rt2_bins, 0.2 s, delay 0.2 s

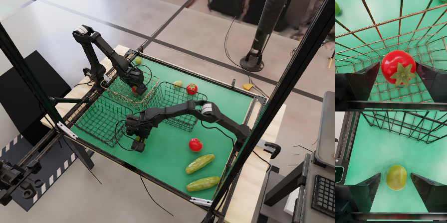R -227 27 30, -8 30 -95, 97 25 0, 68. L 71 229 40, 39 -10 -92, -29 -96 -1, 78. Camera -688 -381 1093, 52 28 -81, 47 -88 0

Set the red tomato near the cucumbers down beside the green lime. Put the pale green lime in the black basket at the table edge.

0 134 105 145 124 114 153 1 135 114 163 131 132 132 0
